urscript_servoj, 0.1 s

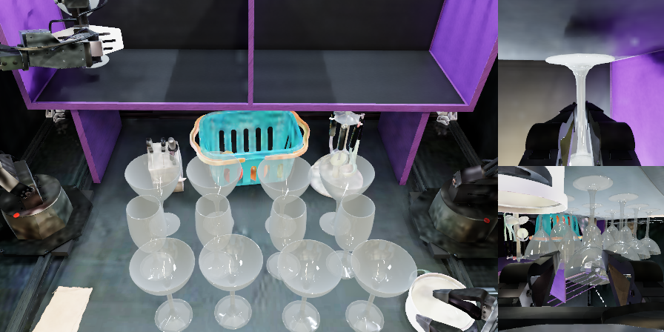R joints 86 28 15 -50 107 145, -268 -295 120, 66 70 -25, -73 69 -1, 52. L joints 34 -32 43 77 71 -95, 301 381 312, 92 28 -27, -29 96 2, 4. Camera -635 2 745, 75 0 -66, 1 -100 1
servoj([1.5052, 0.4886, 0.2552, -0.8796, 1.8612, 2.5266]) # right
rq_move(39) # right
servoj([0.5981, -0.5553, 0.7445, 1.3379, 1.2350, -1.6561]) # left
rq_move(239) # left

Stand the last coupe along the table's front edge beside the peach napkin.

rq_move(38) # right
servoj([0.5975, -0.5617, 0.7401, 1.3407, 1.2401, -1.6470]) # left
rq_move(255) # left
